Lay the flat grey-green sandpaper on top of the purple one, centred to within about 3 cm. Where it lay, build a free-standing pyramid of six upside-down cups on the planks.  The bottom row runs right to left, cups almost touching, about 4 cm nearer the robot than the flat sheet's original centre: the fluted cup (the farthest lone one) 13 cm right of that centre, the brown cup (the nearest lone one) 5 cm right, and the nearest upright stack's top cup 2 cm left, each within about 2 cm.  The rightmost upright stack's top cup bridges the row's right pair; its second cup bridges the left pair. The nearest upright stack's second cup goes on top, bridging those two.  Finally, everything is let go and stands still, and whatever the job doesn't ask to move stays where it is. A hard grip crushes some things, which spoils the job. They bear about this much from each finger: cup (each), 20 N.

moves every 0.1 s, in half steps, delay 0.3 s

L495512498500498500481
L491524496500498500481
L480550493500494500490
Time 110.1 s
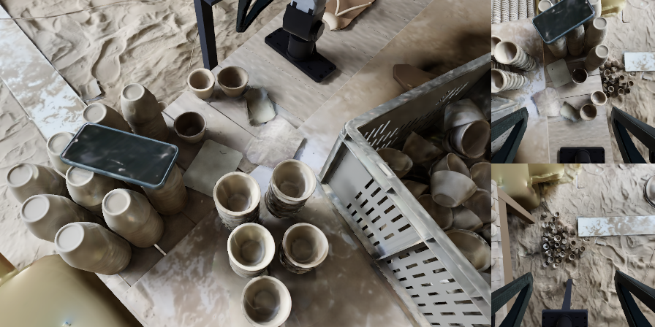C563 R405572442464587466432500574098 L490573346464588468434500575098

L472562490498492501500
L475550491496490502500
L473546483494488506500
L470546478492486507500
L466562480492486507500
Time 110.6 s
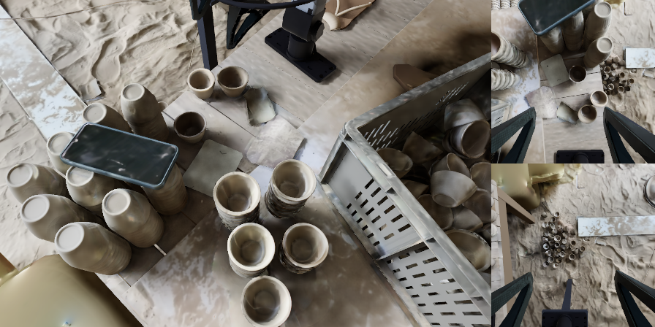C563 R405572442464587466432500574098 L487584347467590472434499575080

L473544483492488507500
L471542480492488507500
L466544475492488507500
L463564477493486504500
L470554482495488503500
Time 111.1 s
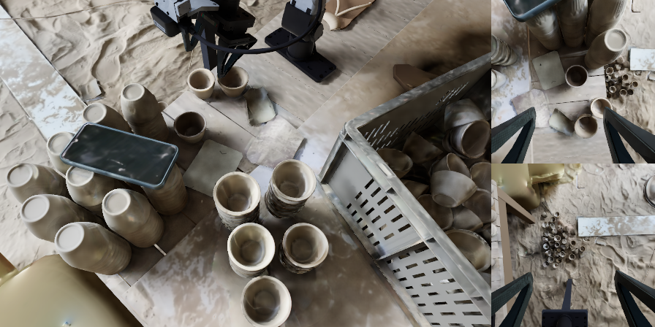C563 R405572442464587466432500574098 L483597345469591471430499571080

L471556480495488503500
L469552476494488506500
L470560478495488503500
L473554480496490502500
L477542483495490503500
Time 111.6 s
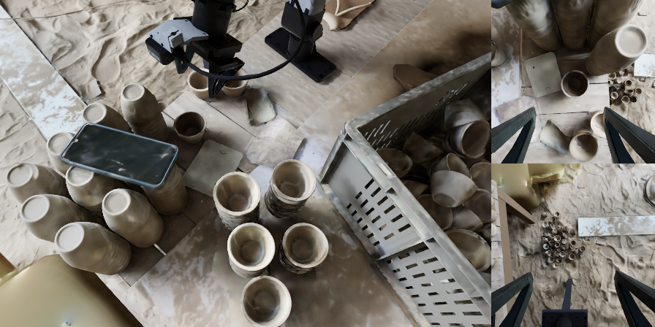C563 R405572442464587466432500574098 L477609344470590469427499568080

L482532483496492505500
L484528488495492503500
L487526489496494502500
L491522491
L492520493
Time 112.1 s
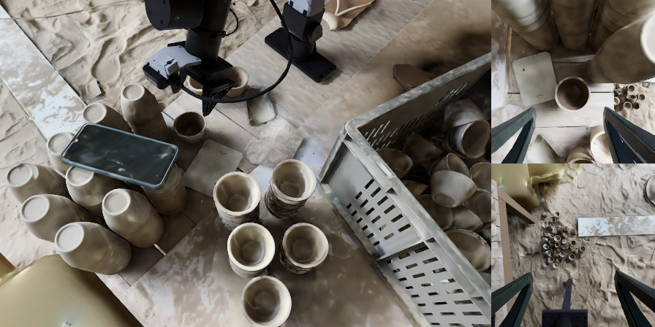C563 R405572442464587466432500574098 L474620342471590467424499565080

L494516494
L495516496
L498518496
L499520498
L499518498
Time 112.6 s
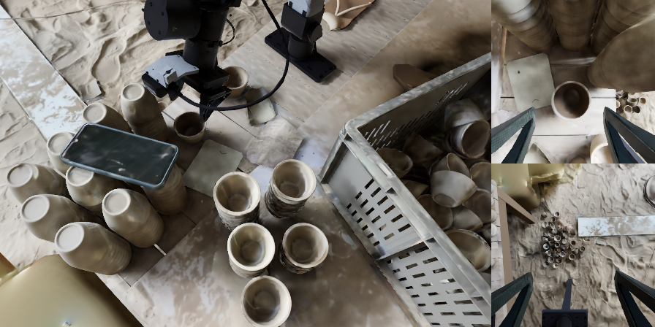C563 R405572442464587466432500574098 L472623341470589466423499564080

L499512498
L499506498
L502506499
L503506501
L503506501
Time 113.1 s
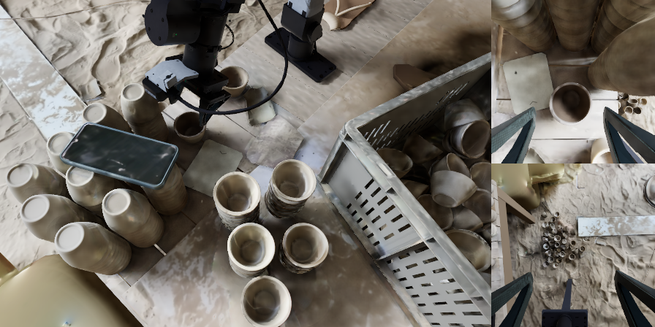C563 R405572442464587466432500574098 L471625340470589466423499564080

L503504501
hold
hold
hold
hold
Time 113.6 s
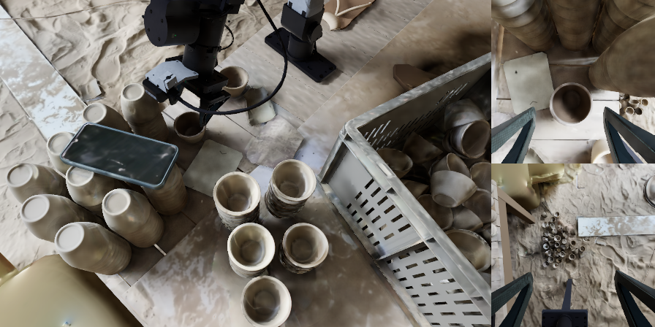C563 R405572442464587466432500574098 L472626340471589465423499563080

L500506500
L498512501
L498524501
L496532502
L496534500
L492528498
L490520494
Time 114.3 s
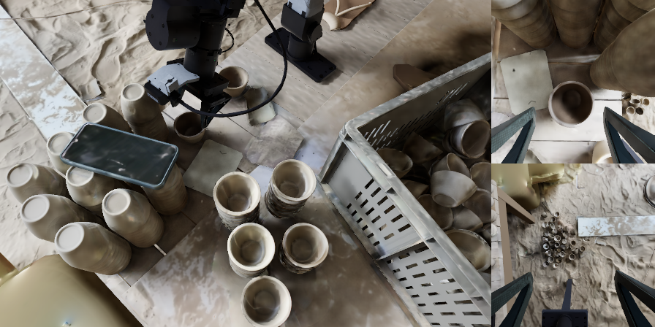C563 R405572442464587466432500574098 L472629341472590466423500563080

L492510493
L492510493
L494510494
L495514496
L496510497
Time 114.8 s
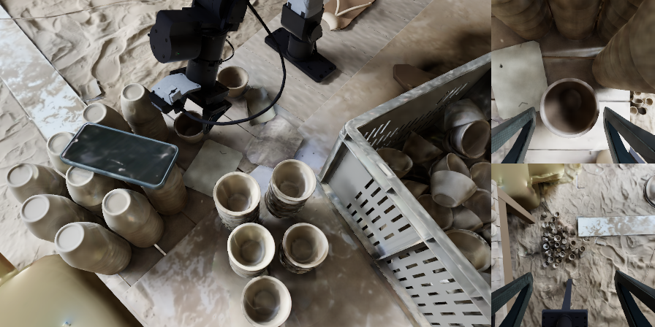C563 R405572442464587466432500574098 L472635341472590466423500563080

L495508496
L495506496
L495504496
L498502496
hold
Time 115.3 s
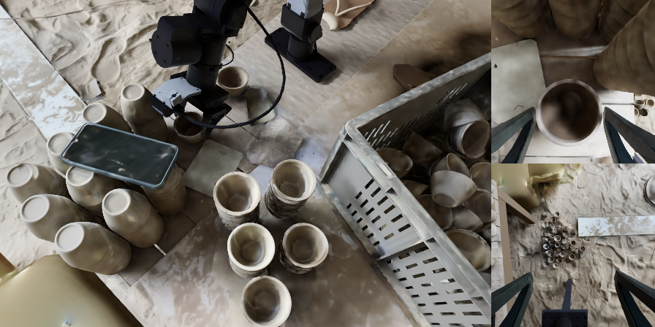C563 R405572442464587466432500574098 L471637341472590466423500563080

hold
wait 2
L500500500500498500495
L500500500500498500495
L500500500500498500494
L500500500500500500494
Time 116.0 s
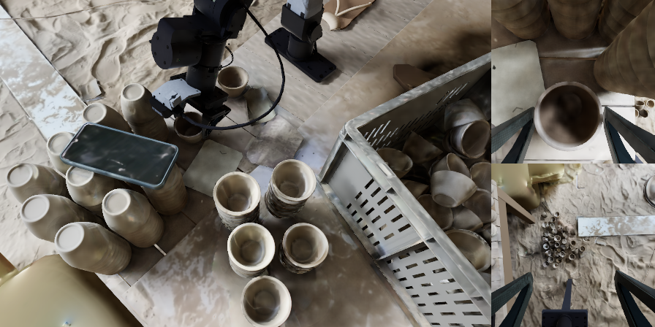C563 R405572442464587466432500574098 L471638341471589465422500563079

L500500500500500500494
L500500500500500500494
hold
hold
hold
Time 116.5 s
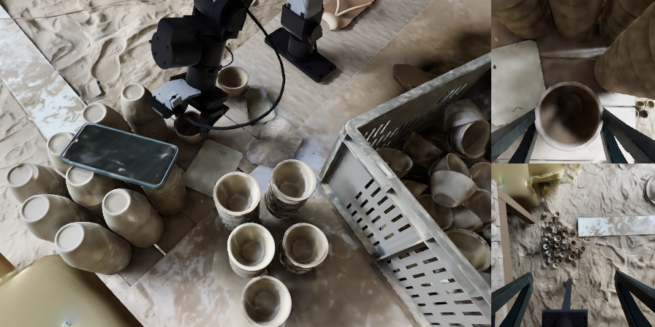C563 R405572442464587466432500574098 L471638341471589465422500563069

hold
L500500500500500500495
L500500500500500500507
hold
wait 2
R505502493498498496495 L500492500
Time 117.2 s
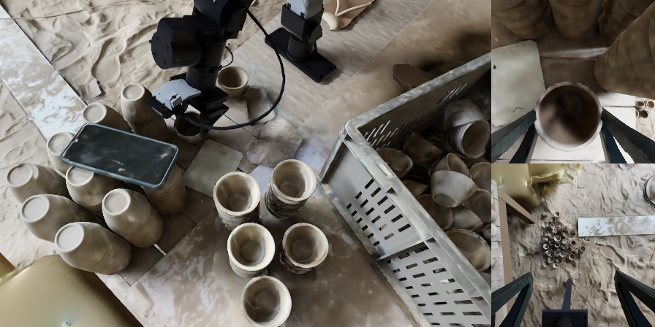C563 R405572442464587466432500574098 L471638341471589465422500563068

R512504484496498493495 L500484500
R525510466490494482494 L498462501
R538514448485492472494 L500442500
R549520430480488463494 L499424503502498508500
R557520421475488459494 L496410502502496517500
R549512435477490467494 L497422504502498517500
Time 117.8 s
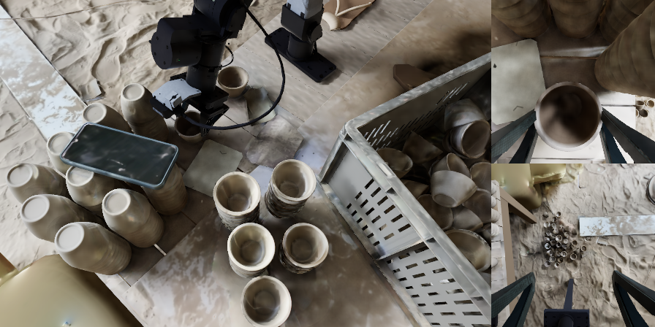C563 R407573440466587465432503573092 L472637341473590466422500563068

R553512435477490462494 L496434509509496525500
R555516429475490459494 L500442512514494531500
R548516437480490463494 L499448510514494529500
R550516432479490461494 L497446515513494536500
R550512425475490462494 L495450521518492541500
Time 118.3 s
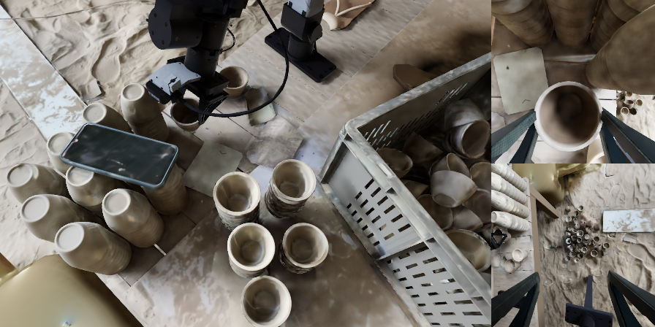C563 R415576428486587453430525567081 L471627342467589468421493561068

R545510432477490467494 L497460520515494535500
R547510427476490465495 L494458519515494540500
R547506422473490462500 L491456521517494543500
R542506431476490468500 L491458516513494541500
R545506428475490463500 L488450516512494543500
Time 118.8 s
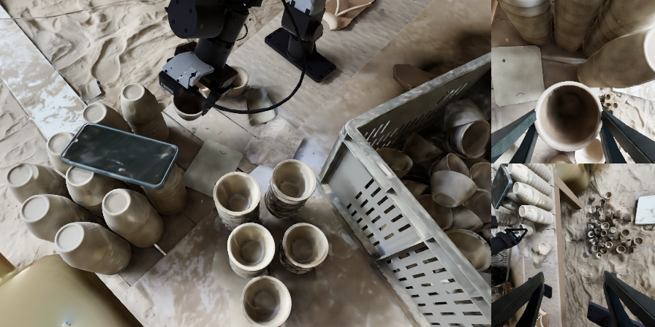C563 R424580417508583444434546559071 L473621344454585473420474554068

R547504422473488462500 L486446517514494547500
R542502431476488468500 L490450515511496542500
R545504428474488464500 L490446515512496543500
R547500424473488462500 L489444517512496548500
R543498433475490466500 L490450515511496542500
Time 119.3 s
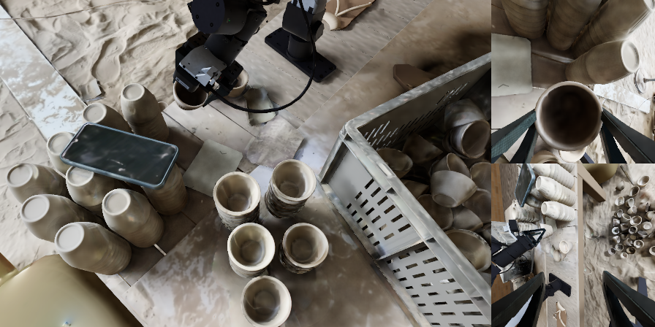C563 R432584405527572436442565549069 L474618347440576478424453544068

R545498428474488464500 L489446517511496546500
R545498423472488461500 L486440517512496548500
R541496432475488466500 L490446515510496543500
R543498429474488464500 L490440515509496545500
R546492425470486462500 L490436515511496549500
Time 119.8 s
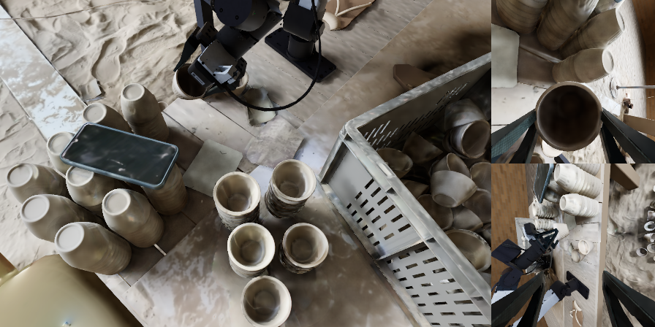C563 R440587394543558431454580538069 L474613350426565480433434533068

R540490435473488467500 L493442513508498544500
R541492430472486465500 L493438513509498545500
R542488427469486464500 L492434515508496548500
R538486436472486470500 L494440515505498543500
R537484439472486470500 L494438515505498543500
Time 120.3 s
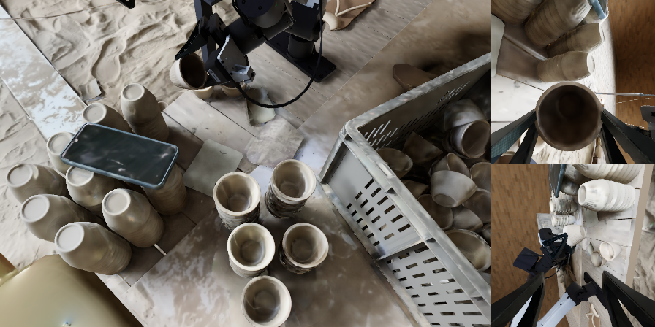C563 R448591382557539428471592527069 L474609352416550480447418520068

R531476444470488475500 L495436512504498541500
R533478448471488477500 L498440513504498541500
R526478461477490483500 L497444511499500532500
R521476468478490485500 L499442510500498534500
R518474474478492489500 L499440510500498534500
